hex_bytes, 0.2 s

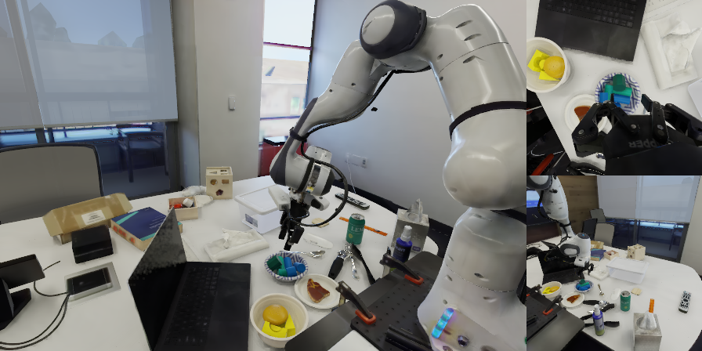R 94 543 820, -28 96 -7, -22 1 98, 64. Camera 656, 1 35 94, 100 -4 0

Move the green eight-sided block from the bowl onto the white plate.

84D7B882F8128587D0446
